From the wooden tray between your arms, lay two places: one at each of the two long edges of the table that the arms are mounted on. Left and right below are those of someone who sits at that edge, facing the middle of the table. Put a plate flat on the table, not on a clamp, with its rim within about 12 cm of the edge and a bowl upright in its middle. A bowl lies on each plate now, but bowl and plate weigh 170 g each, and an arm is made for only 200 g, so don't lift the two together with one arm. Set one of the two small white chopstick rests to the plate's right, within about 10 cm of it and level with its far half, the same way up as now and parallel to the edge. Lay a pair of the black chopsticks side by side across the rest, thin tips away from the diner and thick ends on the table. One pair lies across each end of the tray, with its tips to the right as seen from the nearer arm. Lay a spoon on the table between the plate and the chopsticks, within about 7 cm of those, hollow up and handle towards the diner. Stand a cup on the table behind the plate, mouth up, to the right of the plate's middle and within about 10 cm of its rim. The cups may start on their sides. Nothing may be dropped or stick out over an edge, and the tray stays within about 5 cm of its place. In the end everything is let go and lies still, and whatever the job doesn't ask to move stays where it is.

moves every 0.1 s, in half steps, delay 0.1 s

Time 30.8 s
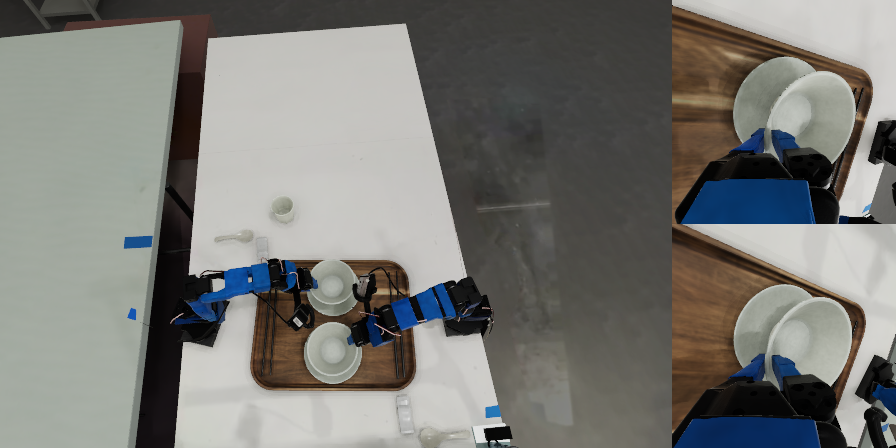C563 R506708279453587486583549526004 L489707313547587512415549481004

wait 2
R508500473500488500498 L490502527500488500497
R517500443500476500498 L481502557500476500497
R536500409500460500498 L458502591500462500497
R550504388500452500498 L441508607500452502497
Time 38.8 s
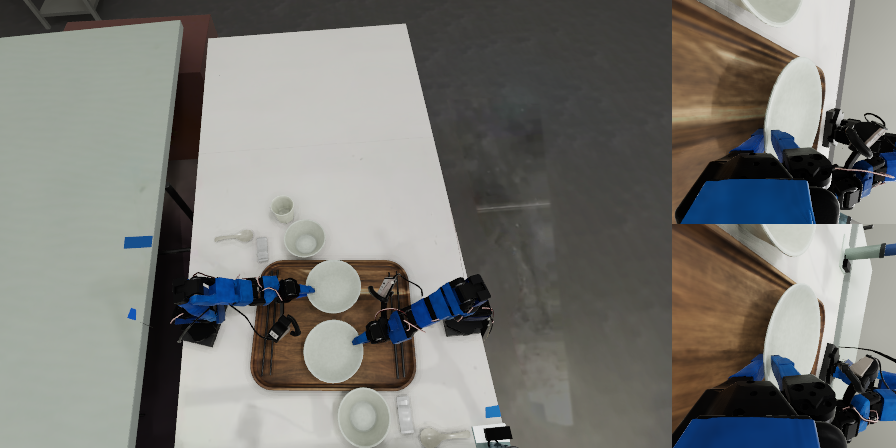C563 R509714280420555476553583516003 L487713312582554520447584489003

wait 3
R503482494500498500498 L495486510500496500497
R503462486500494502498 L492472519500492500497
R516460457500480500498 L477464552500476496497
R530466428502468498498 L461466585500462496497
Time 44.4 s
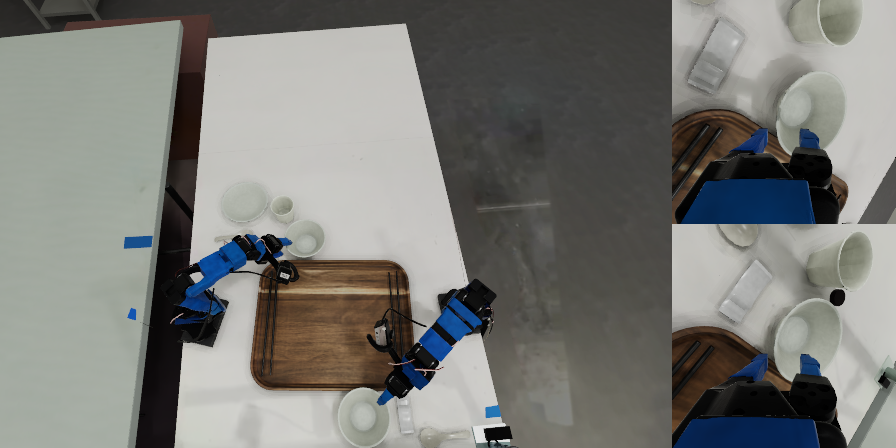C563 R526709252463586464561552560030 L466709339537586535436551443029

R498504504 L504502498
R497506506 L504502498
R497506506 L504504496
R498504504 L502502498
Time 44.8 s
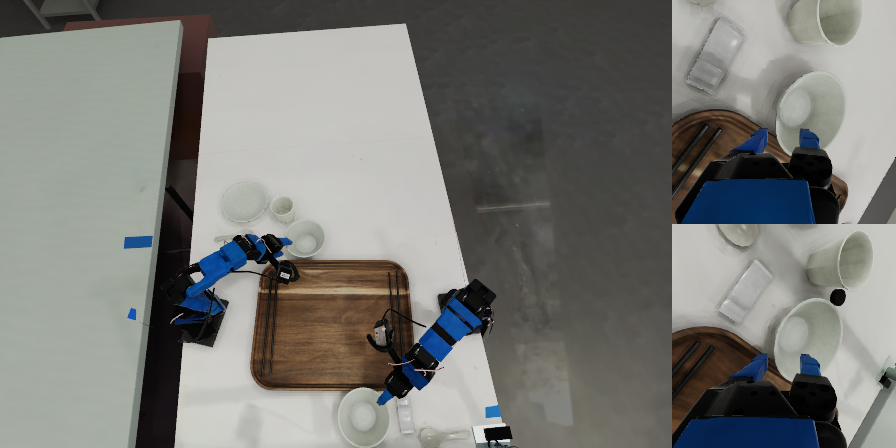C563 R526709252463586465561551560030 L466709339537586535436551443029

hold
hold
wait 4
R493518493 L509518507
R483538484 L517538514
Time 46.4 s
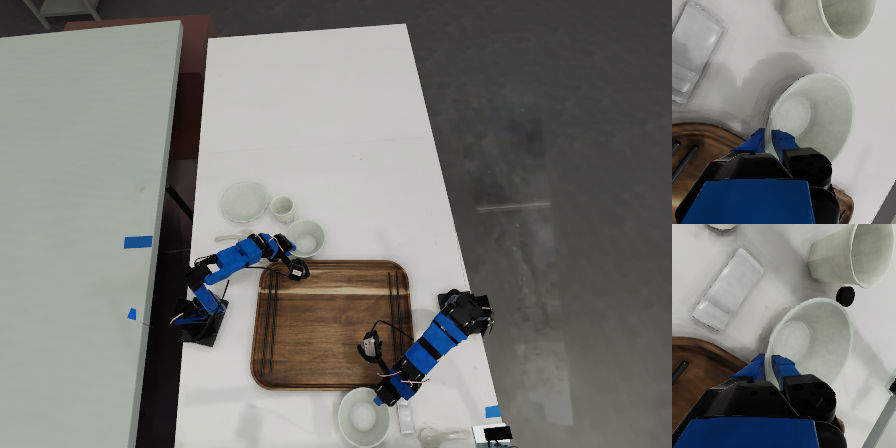C563 R521718248464587466562549561004 L472717343536587534435550442004

R496448496495498506500 L504450504505498494500
R493438491491498509500 L507438509509500491500
R489446489489500511498 L511450511511500489497
R489462489489500513498 L511468509509500489497
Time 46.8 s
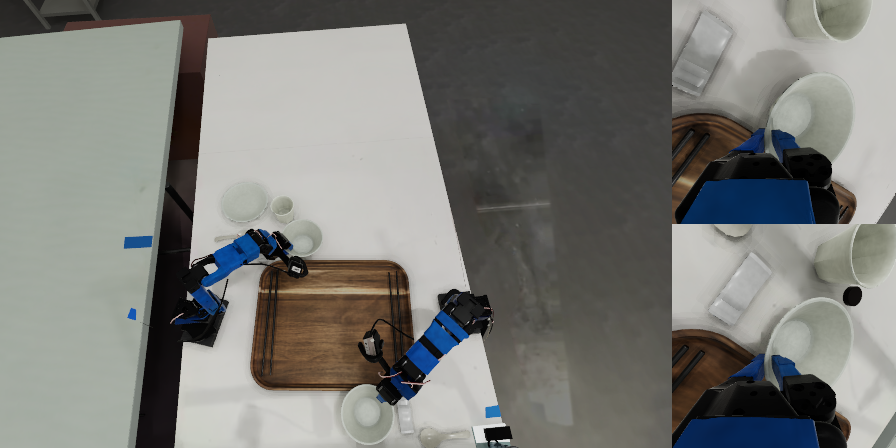C563 R522713249468590469564545562004 L471711343534589532434546441004

R493474491491498509498 L505480506507500493497
R495476492491498509498 L505482506506500495497
R495478494491500509498 L505482506506500495497
R495476492493498507498 L505480506507500493497
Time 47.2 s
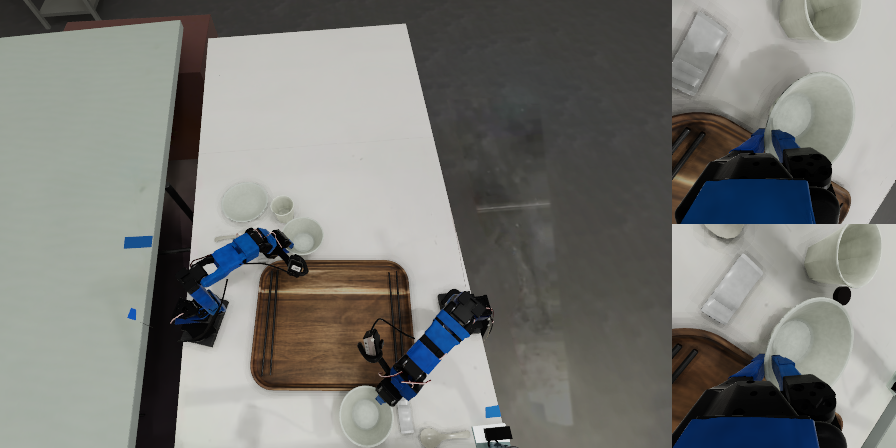C563 R522712249467589468564546562004 L471711343534589532434546441004

R495482494495498506498 L503486506505500494497
R496490496 L504490504
R498494498 L502494502
R498496498 L502496502
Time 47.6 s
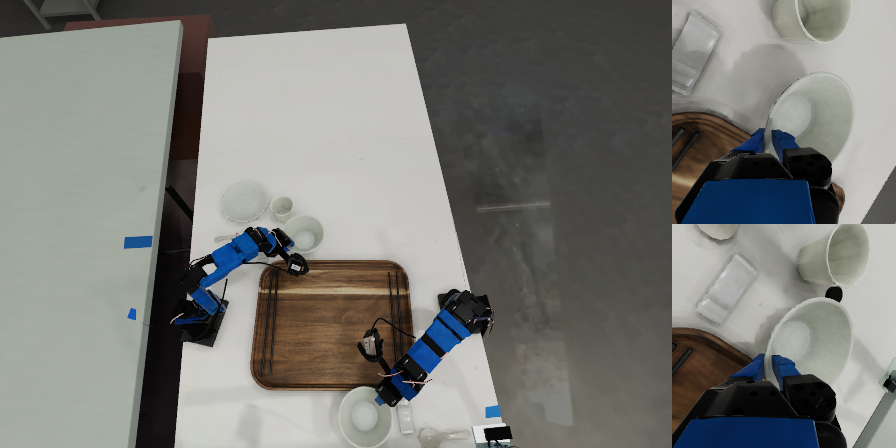C563 R521711248466588467563548561004 L471710343536587533435549442004

R498494498
R500496498
hold
hold
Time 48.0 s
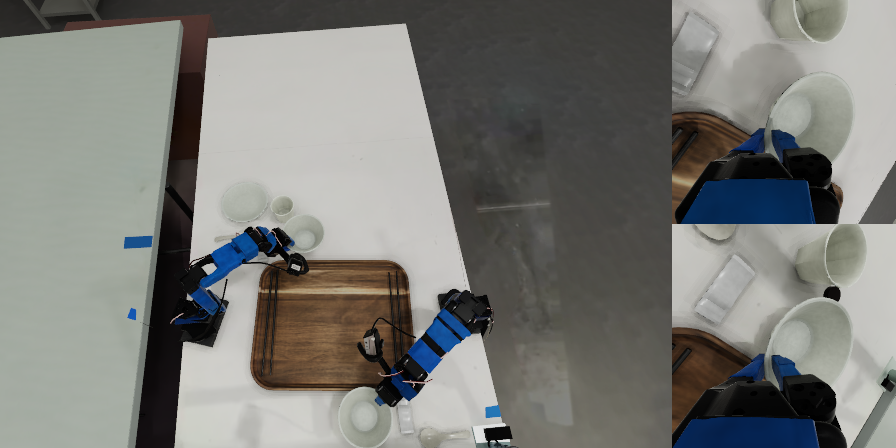C563 R521710248465588467563548561004 L472709343536587533435549442004

hold
R509486509 L489484491
R520472520 L479466482
R542464502500488500498 L458452498500488500497
R560468479502478498498 L438452515498476502497
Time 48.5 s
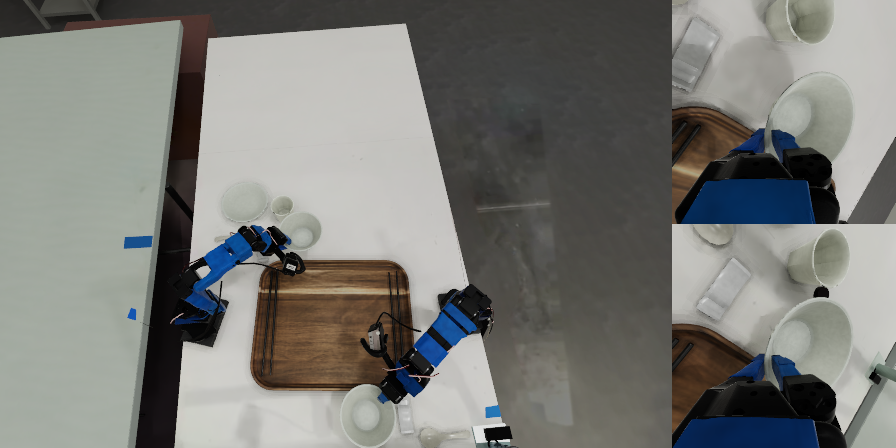C563 R524703250463585464561552560004 L468702341536587534436550442004

R571474446502466498498 L420464547498460502497
R571478422500458500498 L416472571502452498497
R572486416498458502498 L409488572500450500497
R577502420502460498498 L408504568498452502497
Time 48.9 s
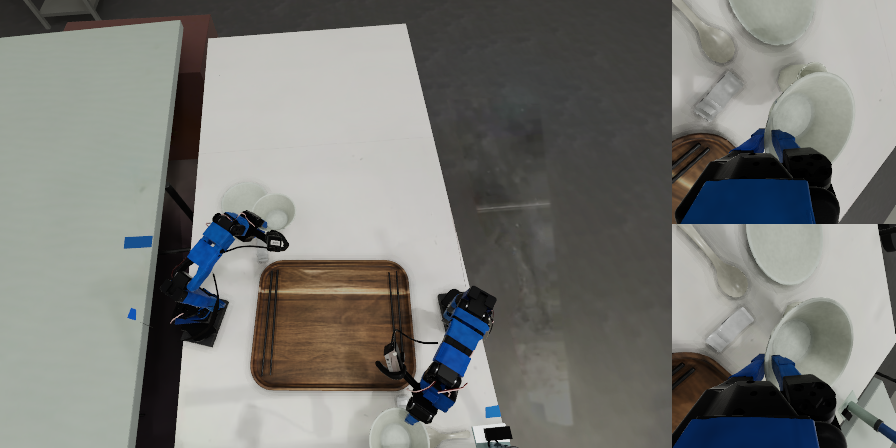C563 R537697238472584454544554572004 L453696352526586544455551427004

R579514423502462498498 L404518564498452502497
R579520423500464500498 L404524562498454500497
R558548431502472500498 L424546562500466500497
R538568437502482500498 L443564559502476500497
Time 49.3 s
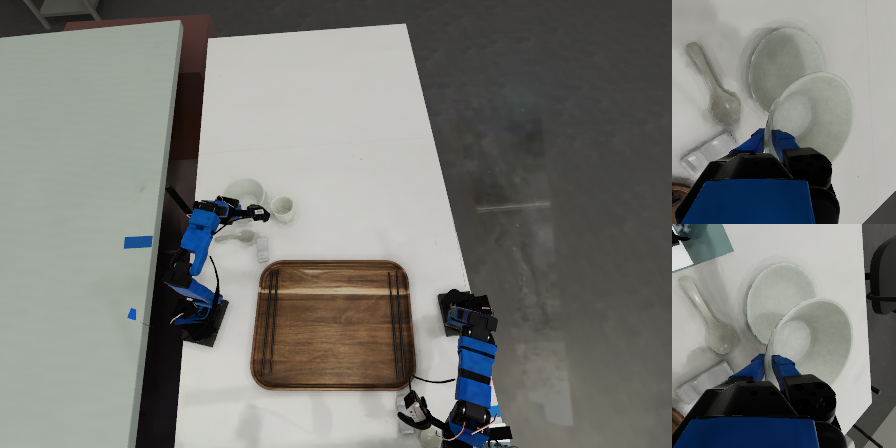C563 R554701220487585449521553582004 L432701368508586551484551416004

R516572453502492500498 L472570544498486500497
R503560468 L491566531
R502544482 L500548518
R503536494 L502534504
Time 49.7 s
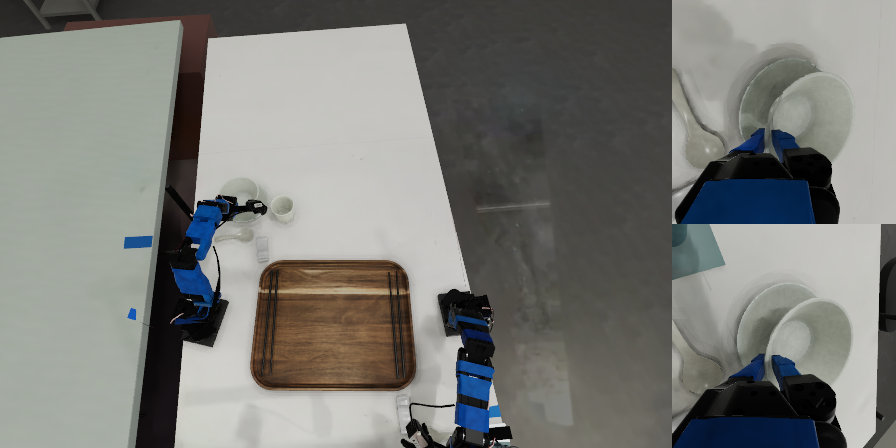C563 R554713213488585448518553583004 L429714374505586550489550414004

R504530502504500498514 L500526496496500502514
R505532508510500497512 L497528488490500501511
R505528512508498499516 L497526484490500501515
R506528519508498499509 L496526480490500501508
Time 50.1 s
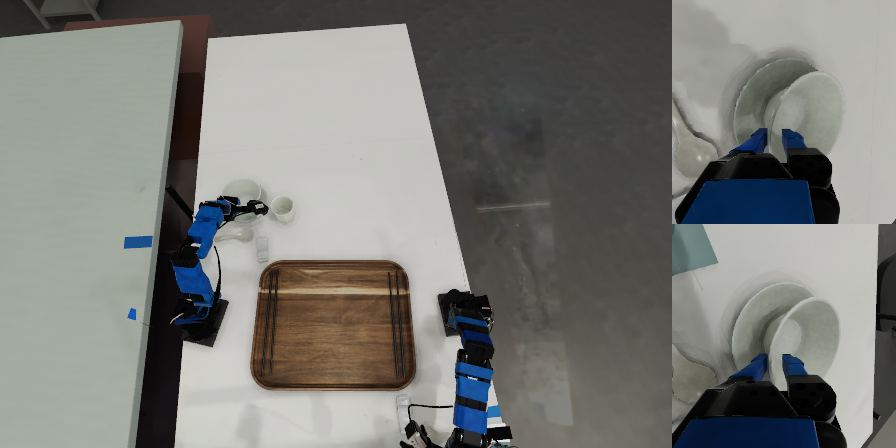C563 R554714212488583445518556581017 L429714376506585553489553416016

R507526517510500497505 L498522482490500501505
R505522510508500499500 L499518486492500501500
R505522508508498499500 L499516490494500501500
R505520508508498499500 L499518490492500501500
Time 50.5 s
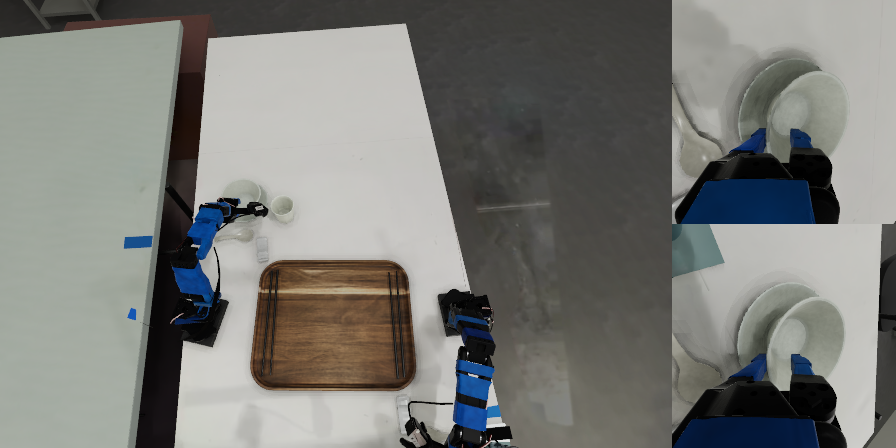C563 R555715213488583446518555581021 L429715375506585553489553416021

R505520508508500499500 L497516490492500501500
R503520506508500499500 L497518490492500501500
R503518506508498499500 L499516492492500501500
R503516506506500499500 L499510494
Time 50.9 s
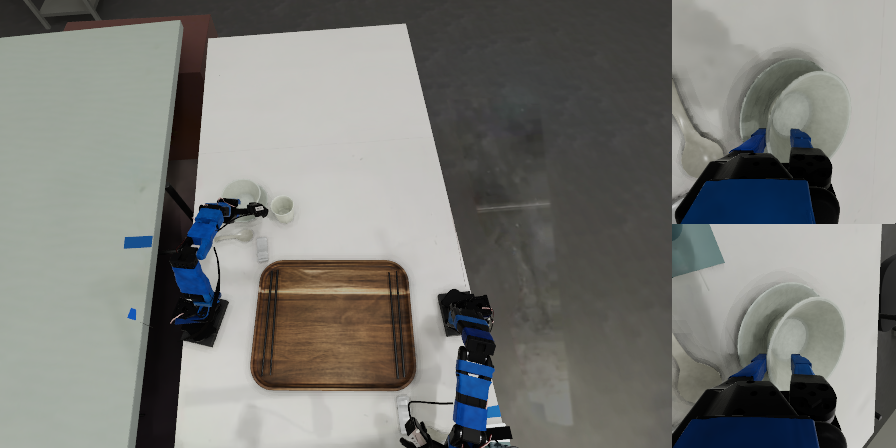C563 R555715213488583446518555581021 L429715374506585552489552416021

R502510504 L498508496
R502508502 L500504498
R502506502
R502504502
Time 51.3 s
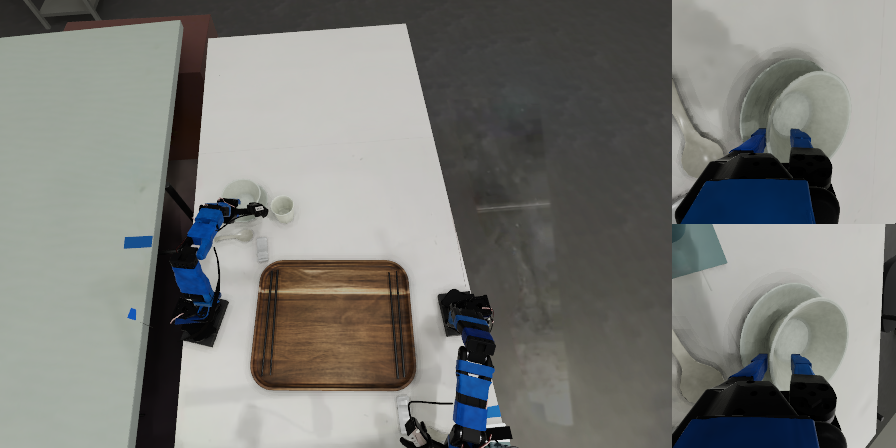C563 R555716213488584447518554582021 L429715374506585552489552416021

hold
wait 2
R501480512 L499480488
R504462526 L498460476
R482458545502510498510 L519460464500510500509
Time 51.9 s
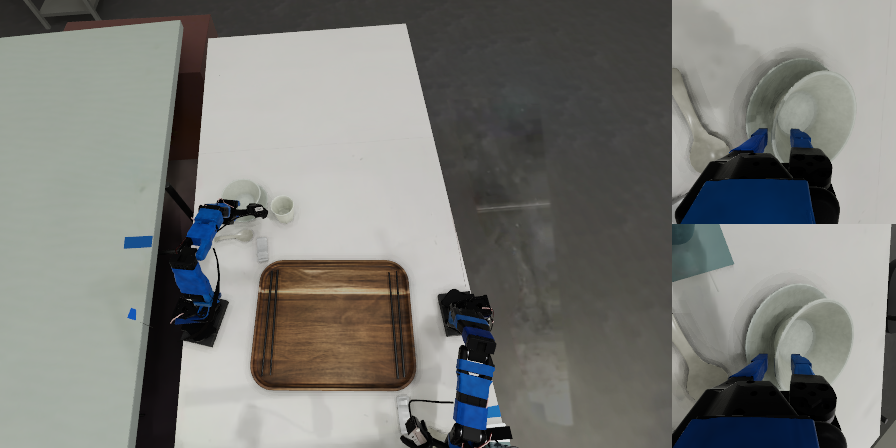C563 R555713216488584447518554582021 L428712372505586551489551415021

R461472557508522495510 L540474455494520501509
R435496581515540489513 L572496438485540507513
R417508595517552487508 L589510425483554509509
R426518608519554486505 L588520411481560512505
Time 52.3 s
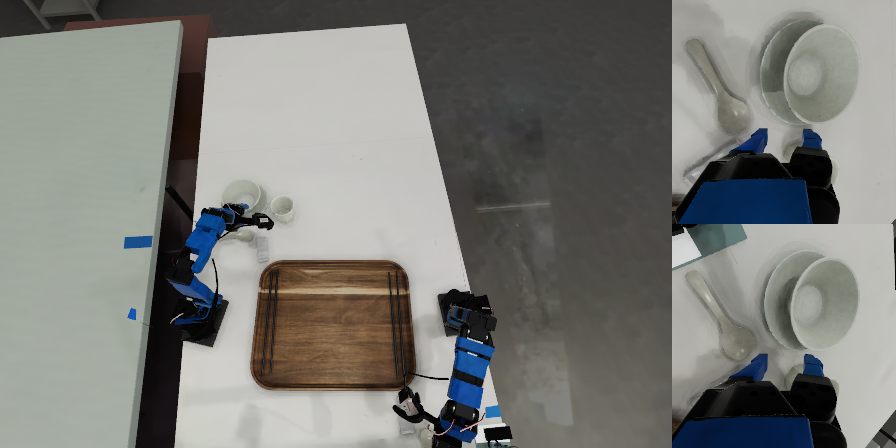C563 R547710228483588456536547581035 L439709361512590543471544415034

R438516611517556483500 L579518404481560514500
R452518618518560481500 L563518395483562515500
R463518623518560479500 L554520388484566517500
R481518627518564477500 L536522385484568521500
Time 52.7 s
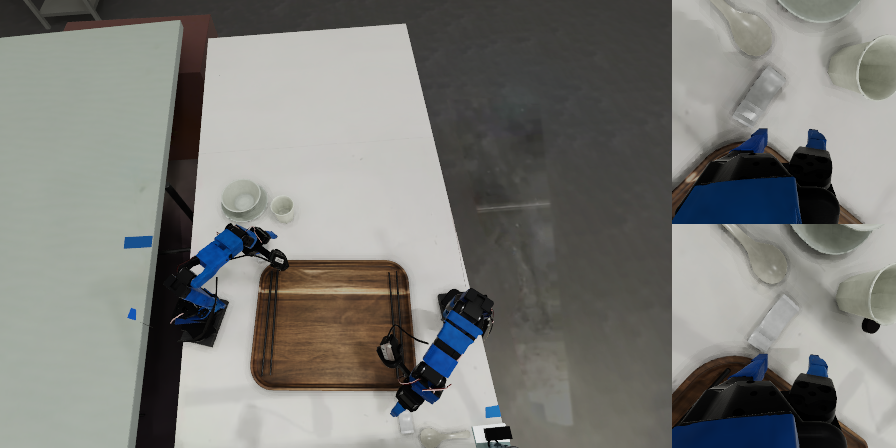C563 R533715255482596480576527560038 L457714337517596520426526438037

R497518626516566477500 L522520383484570521500
R516520620514566477500 L504520388488568521500
R528520613512568475500 L489518395490568521500
R531516585510554479500 L483516418492554519500
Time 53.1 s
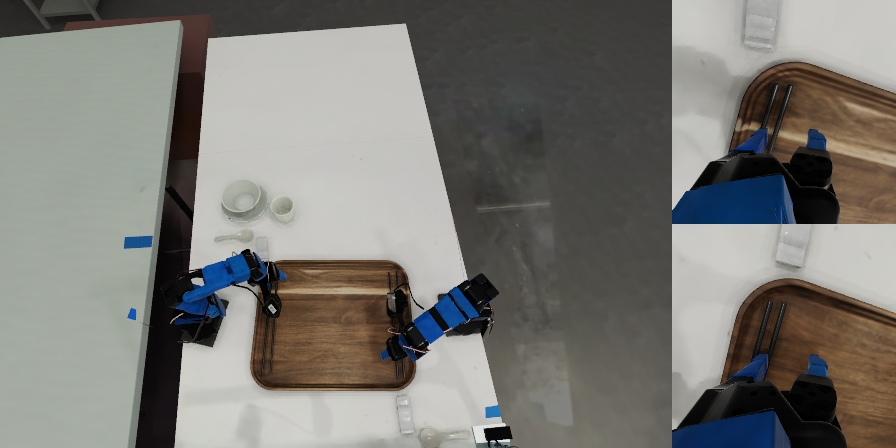C563 R535719281494600497598507518038 L459719313507600503402507482037

R527510559505540484500 L483512444495540514500
R514504529503520492500 L490506473497522508500
R505500508500506498500 L497500492500506502500
R502498502
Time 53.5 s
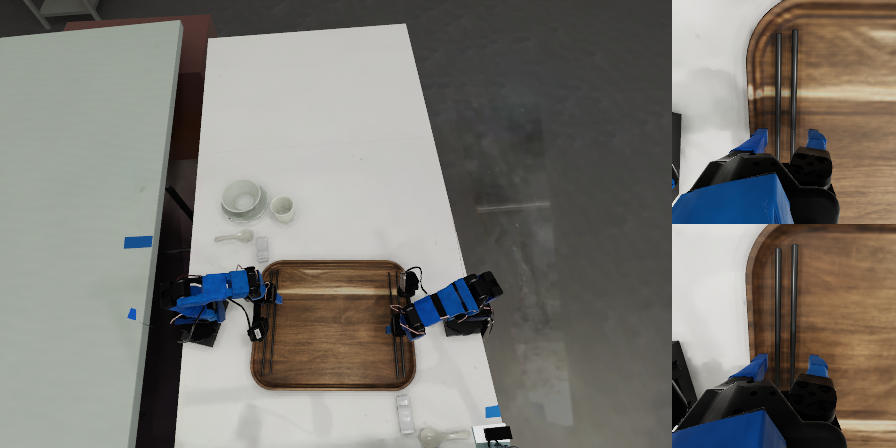C563 R538720288501600501600499501038 L457720306500600500400500499037

hold
hold
hold
hold
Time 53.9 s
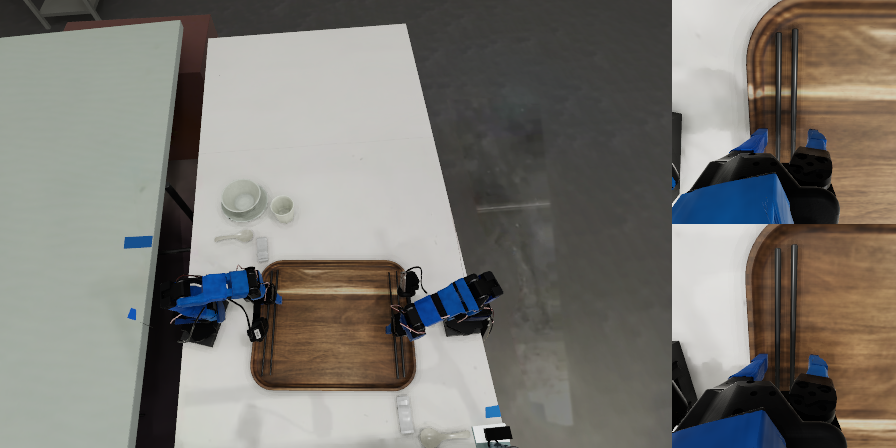C563 R538720288500600501600500501038 L457720306501600500400501499037

hold
hold
R500514502 L498514500
R500528502 L500528500
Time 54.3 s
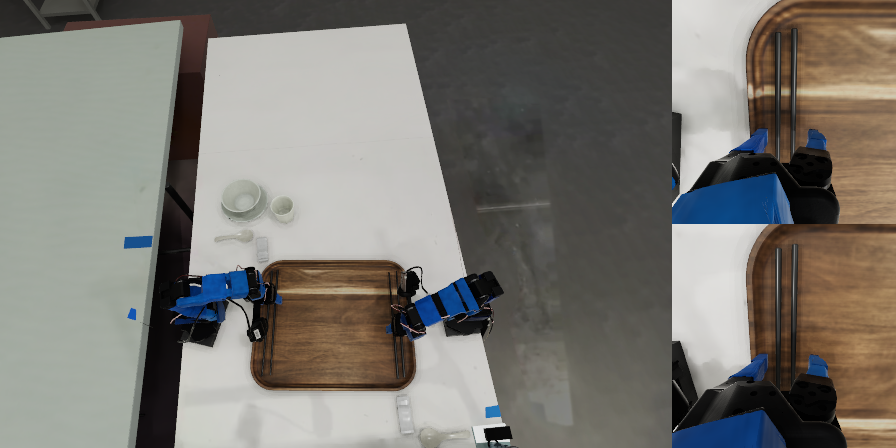C563 R539721288501600501600499501038 L457720306501600500400501499037

R498530500 L500532498
R500532502 L498532498
R492520501500502500478 L506518501500502502478
R486506501500504500478 L512506501500504502478
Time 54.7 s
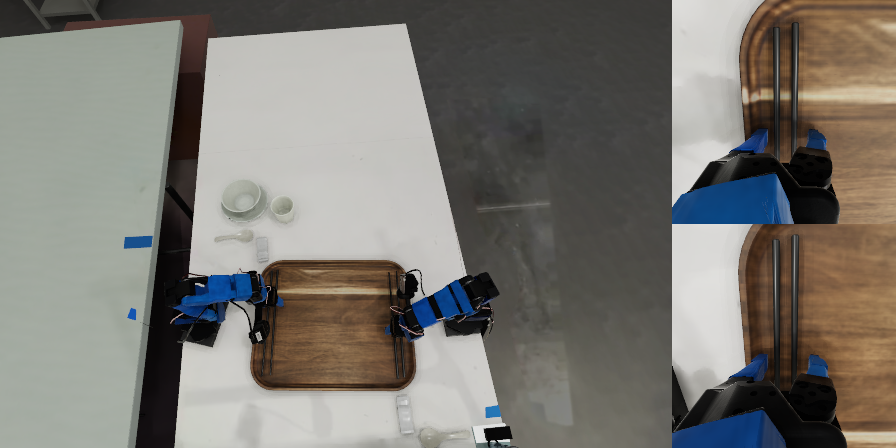C563 R538726288499600500600501499031 L458726306503600501400503500030

R486504499500504498470 L512504499500502502470
R490504501500504498481 L510504499500502502481
R494486501500502500492 L506486501500500502491
R498472502500502498492 L500472500500500502491
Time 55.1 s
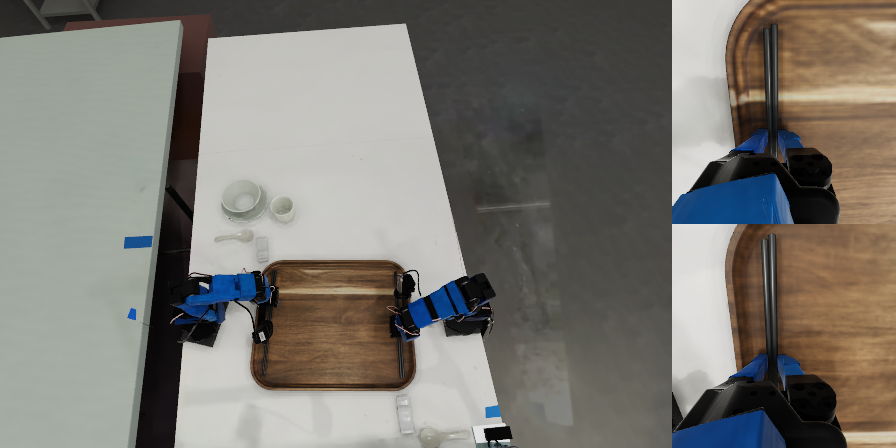C563 R537726288502600501600498497009 L458726305499600500400499502010

R494464497500500500492 L506464501500500498491
R490462497 L510462503
R492478497 L510478503
R492492497 L508492503
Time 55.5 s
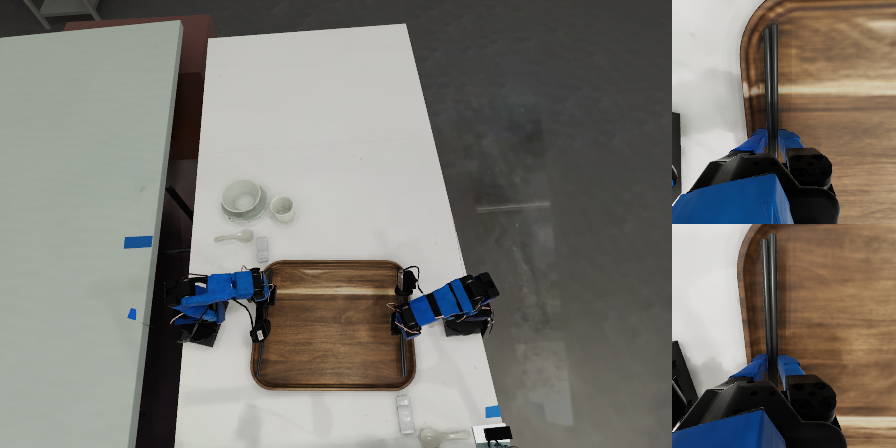C563 R537720288503600502600497497009 L458720305497600500400497502010

R494496497 L506496503
R494496497 L506496503
R494498497 L506496503
R494498499 L506496503
L506498503
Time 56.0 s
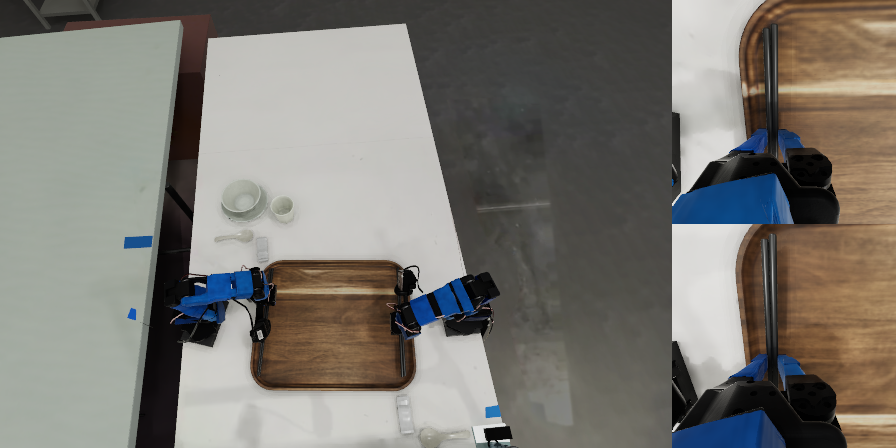C563 R536720288502600501600498497009 L458720305498600500400498502010

L504498500
hold
hold
hold
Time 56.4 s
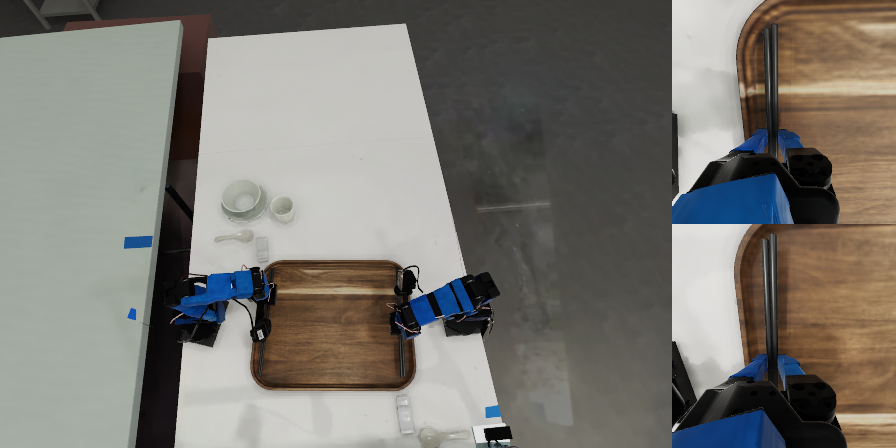C563 R536720288502600501600498497009 L459720305499600500400499502010

R499490488500486502492 L499484508500490500491
R498480478500472502492 L499466514500480500491
R498486452500450500492 L496472544500456498491
R498494428500432500492 L492486570500434498491
R511504421500428498492 L481500579500426500491
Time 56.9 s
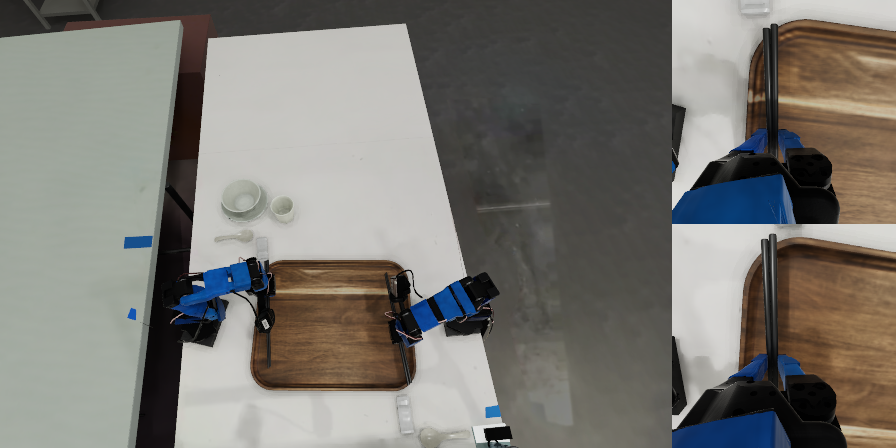C563 R535717279499600500596500527009 L458714314501600501403502474010

R517506419500428498492 L471508580500424502491
R525508418500426500492 L461512579500424500491
R533510417500426500492 L455514576500426500491
R545512420500428500492 L444516571500424500491
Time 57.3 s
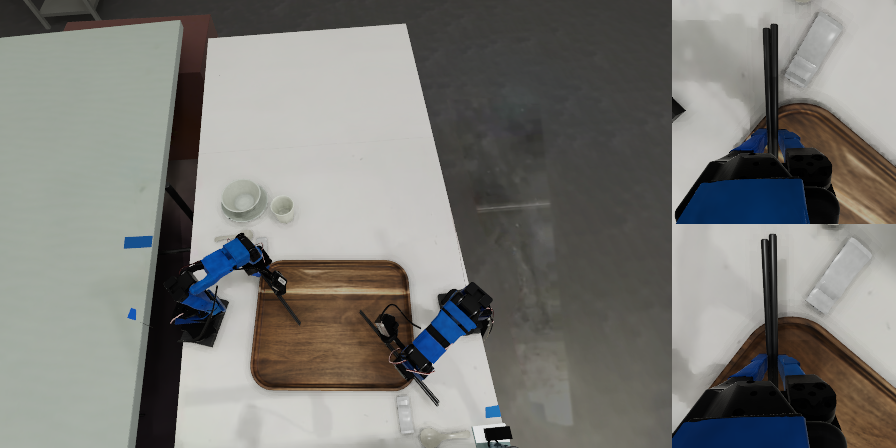C563 R540718263500600501569500573009 L450716330499600500432499427010

R551510418500428500492 L436516571500424500491
R565510423500426500492 L424516562500424500491
R572508428500426500492 L419516555500424500491
R569512444502436500492 L424518542500434500491
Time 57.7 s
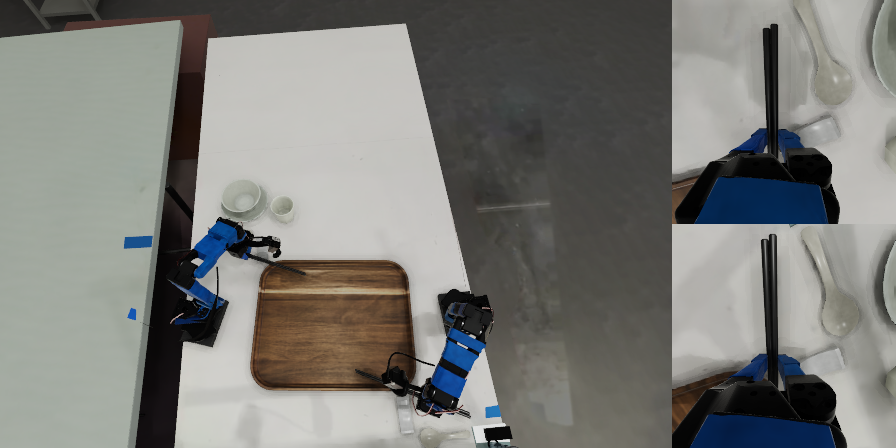C563 R552720246499600499521501598009 L435719343499600499482499402010

R562516455500448500492 L431520532502442500491
R536524479502472500492 L460526517500466500491
R512528495502490500492 L485530507500490500491
R504518500500496500514 L496520498498498500514
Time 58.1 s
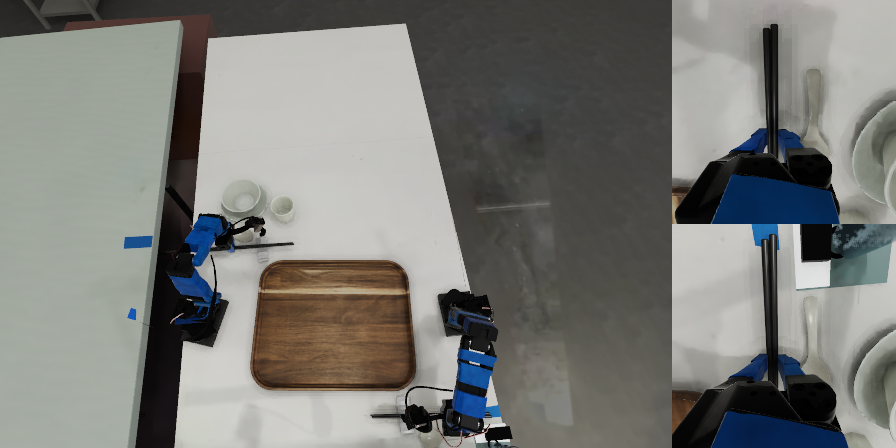C563 R560724240499600499498501600009 L426724348500600502508502400010

R504508500502496500506 L498508496498498500505
R503504506502498500507 L499502492498498500506
R503504510 L499502488
R503504508 L499504488
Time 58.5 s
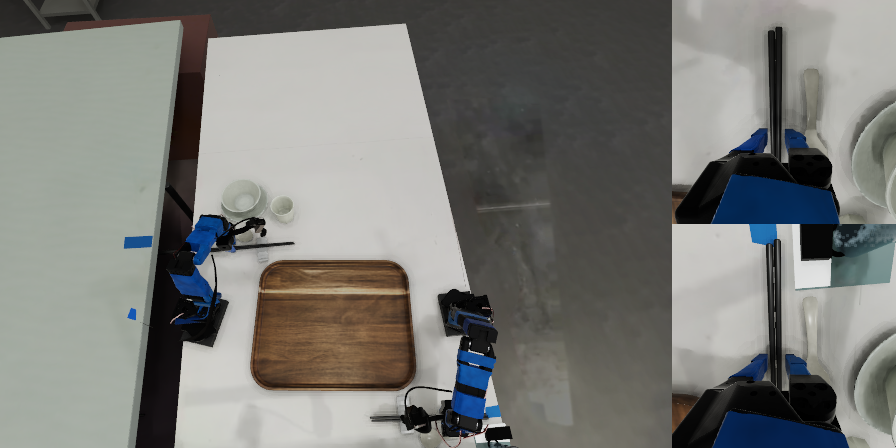C563 R560725241500600501498499600017 L426725348500600501508501400017

L499504494
L501504494
L501504494
L498504496
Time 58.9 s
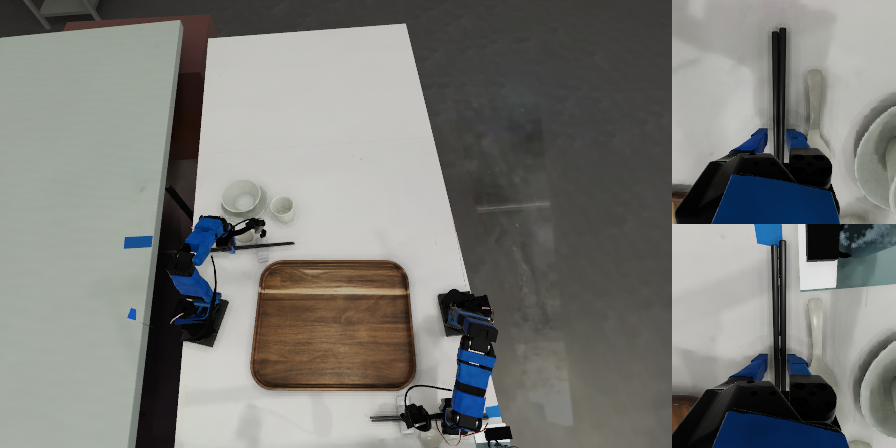C563 R560725241500600501498499600018 L426725347500600501508501400017

L498502496
L498502496
hold
hold
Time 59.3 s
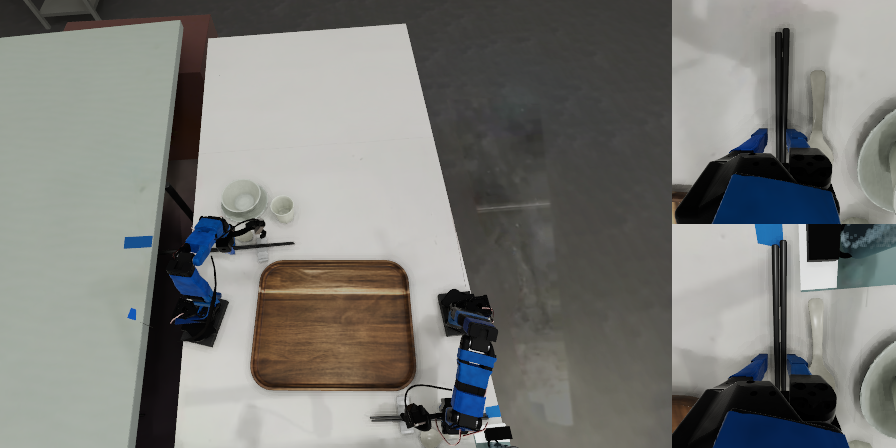C563 R560725241500600501498499600018 L426725347500600500509500400017

hold
R498476500 L500480500
R500456500 L500460500
R486448525488520503500 L515450489512520499500
R471452552475542506500 L530446479526536496500
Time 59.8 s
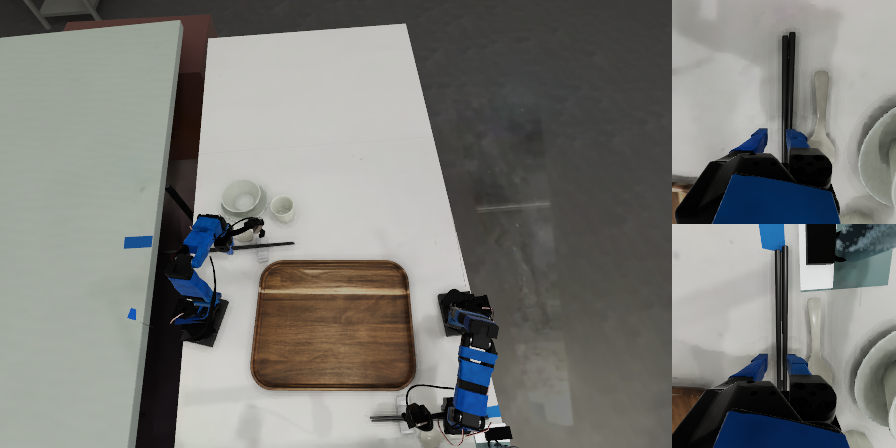C563 R560717243498600495499505600018 L426718347500600506507506400017

R471466582471556506500 L536460457530548497500
R478472594465560507500 L537468449534554497500
R487480577471548506500 L528476458530546497500
R495488556480534502500 L519482468524534498500
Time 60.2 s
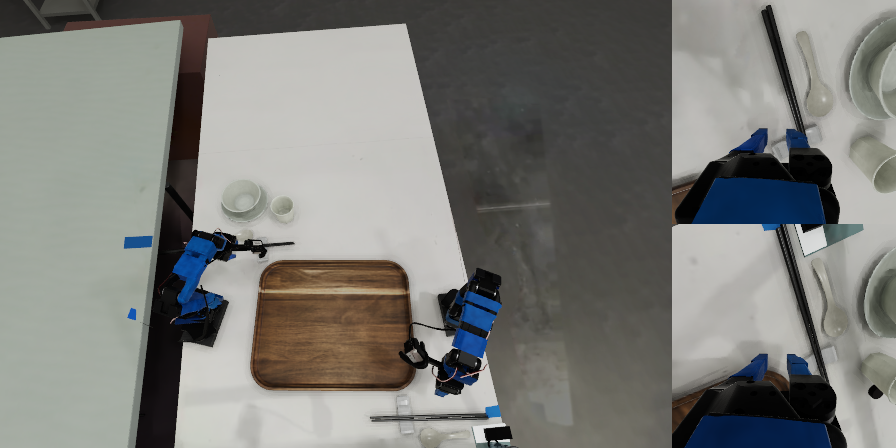C563 R555710259487595473536530589018 L434710338509596527473529408017

R498494528492518501500 L510492483512518499500
R501502512502506498500 L503500494502506500500
R501504506
R502504504
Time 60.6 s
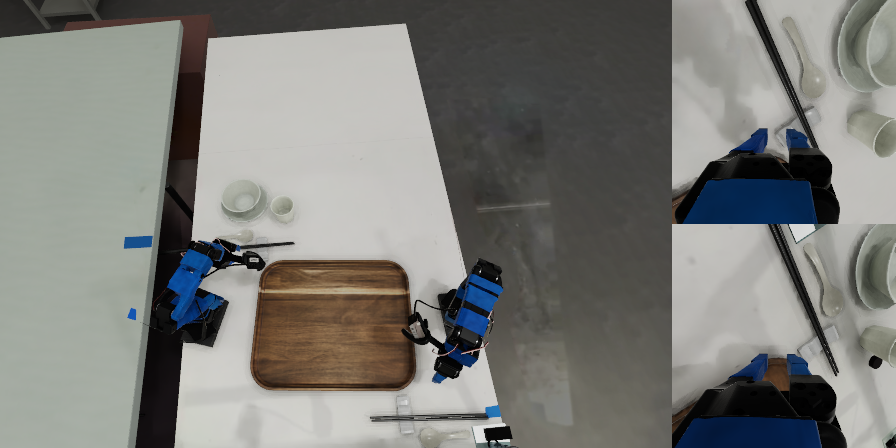C563 R554708262483593468541536584018 L435708336512593533467536413017

R502504504
R500504504
R500502504
hold
hold
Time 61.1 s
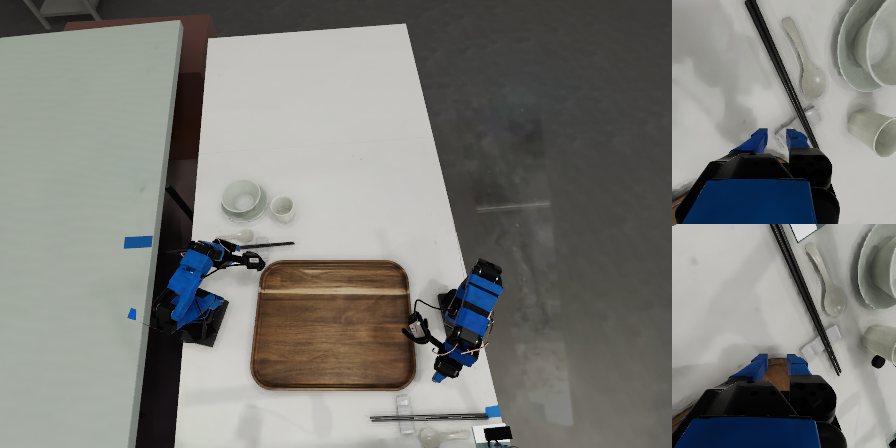C563 R554708262484594469542535584018 L435708336512593533467536413017

hold
hold
hold
hold
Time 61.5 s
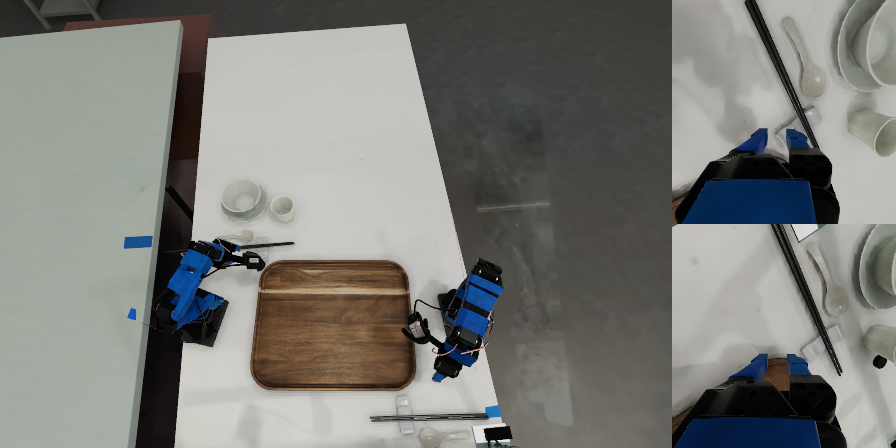C563 R554709262484594469542535584018 L435708336512593533466535413017

hold
hold
hold
hold
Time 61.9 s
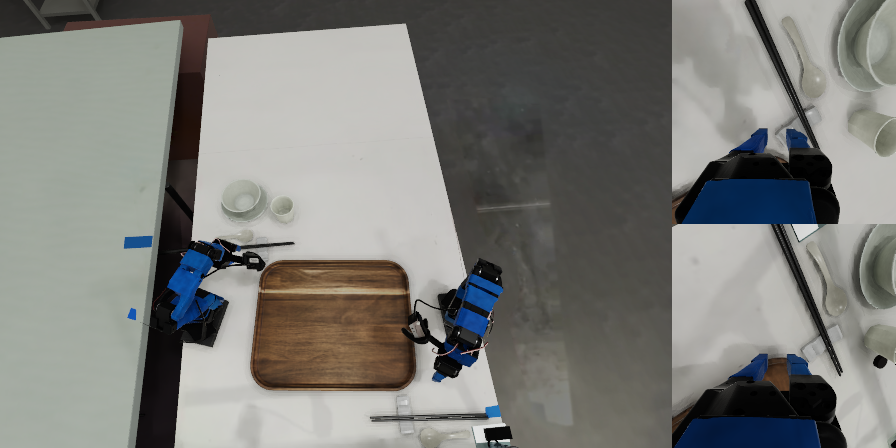C563 R554709262484594469542535584018 L435708336512594533466535413017

hold
hold
hold
hold
